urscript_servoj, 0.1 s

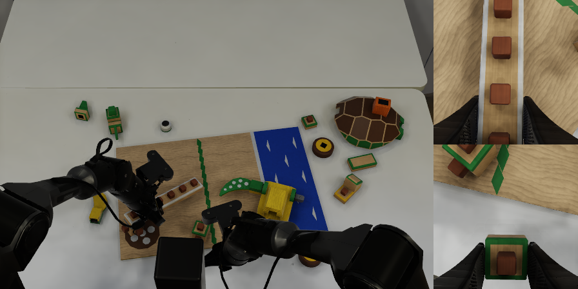R joints 56 101 -52 -11 33 40, 206 -36 55, 23 15 -96, 42 -91 -4, 30. L joints -25 99 -53 -13 31 33, 308 137 57, 20 -24 -95, -74 -67 1, 31. Camera -239 -34 1082, 58 3 -82, 6 -100 0
servoj([0.9756, 1.7607, -0.9108, -0.1884, 0.5814, 0.6980]) # right
rq_move(177) # right
servoj([-0.4369, 1.7354, -0.9180, -0.2289, 0.5467, 0.5842]) # left
rq_move(176) # left

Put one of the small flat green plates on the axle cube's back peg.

servoj([0.9224, 1.6028, -0.8039, 0.0409, 0.4976, 0.4793]) # right
rq_move(255) # right
servoj([-0.4277, 1.6709, -0.9052, -0.1851, 0.5441, 0.3913]) # left
rq_move(255) # left
